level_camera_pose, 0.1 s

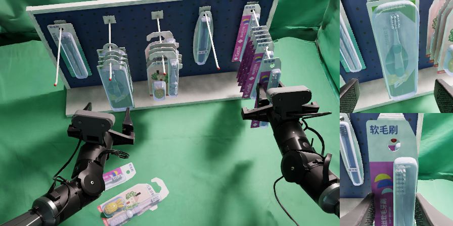R 213 663 434, -10 25 96, 99 1 10, 40. L -160 692 395, 8 24 97, 99 10 -11, 82. Camera 908, -2 87 49, 100 2 0
R553666358490525596599501510040 L460673349508524597599510489082

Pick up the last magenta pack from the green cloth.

R553666364490522597599500510029 L456680341529546584590517460083
